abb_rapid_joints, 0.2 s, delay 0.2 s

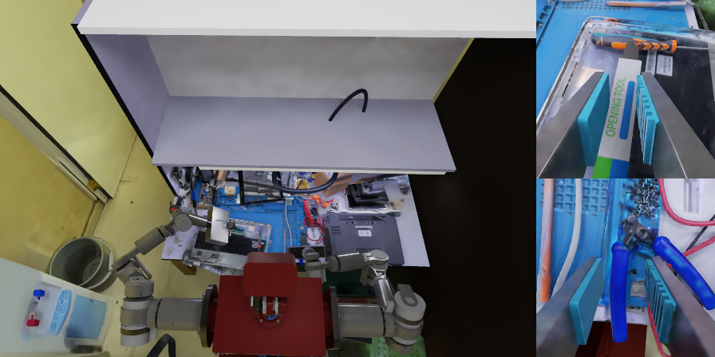R joints 145 -86 2 111 34 -103 -86, 317 -130 47, 38 2 -93, 8 -100 1, 30. L joints -113 -59 141 -103 -71 56 47, 377 138 69, 4 -75 -65, -100 -5 0, 18. Camera -91 -9 1328, 51 3 -86, 3 -100 -1
T_ROB_R: MoveAbsJ [144.6,-85.6,1.9,111.1,33.7,-103.4,-86.4], vmax, fine, tool0;
T_ROB_R: g_MoveTo 29.9;
T_ROB_L: MoveAbsJ [-112.9,-58.6,140.5,-103.5,-71.1,56.0,47.1], vmax, fine, tool0;
T_ROB_L: g_MoveTo 17.9;

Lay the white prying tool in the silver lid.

T_ROB_R: g_MoveTo 30.2;
T_ROB_L: MoveAbsJ [-111.9,-60.1,140.4,-99.1,-72.4,55.2,51.6], vmax, fine, tool0;
T_ROB_L: g_MoveTo 12.0;
